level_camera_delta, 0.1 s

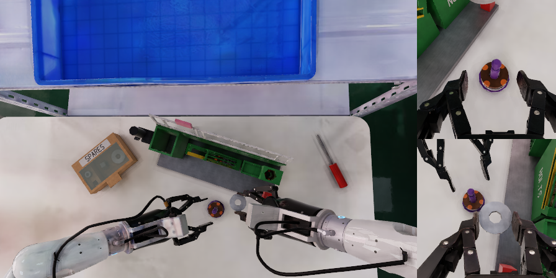R 0 750 -88, -66 74 9, 13 0 99, 40. L -94 811 -118, 72 67 17, 23 0 -97, 61. Camera 870, -11 99 11, 99 11 0

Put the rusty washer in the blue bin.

R500500500500500500489 L505502496500501500501
